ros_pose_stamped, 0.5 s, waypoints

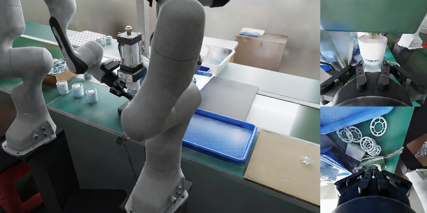R 327 -91 114, 12 59 -80, -97 24 3, 1. L 338 37 100, -1 -93 -38, -100 0 2, 51. Camera -515 -587 744, 72 40 -57, 48 -88 -1
right_pose: {position: {x: 0.3272, y: -0.0911, z: 0.1137}, orientation: {x: -0.582, y: 0.749, z: 0.206, w: 0.242}}
right_gripper: {position: 0.0013}
left_pose: {position: {x: 0.3380, y: 0.0368, z: 0.0996}, orientation: {x: 0.592, y: -0.581, z: 0.389, w: 0.401}}
left_gripper: {position: 0.0507}

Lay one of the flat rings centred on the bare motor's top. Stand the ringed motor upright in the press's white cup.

right_pose: {position: {x: 0.3969, y: -0.0779, z: 0.0688}, orientation: {x: -0.597, y: 0.743, z: 0.189, w: 0.236}}
right_gripper: {position: 0.0002}
left_pose: {position: {x: 0.3389, y: 0.0361, z: 0.1005}, orientation: {x: 0.587, y: -0.585, z: 0.394, w: 0.398}}
left_gripper: {position: 0.0109}
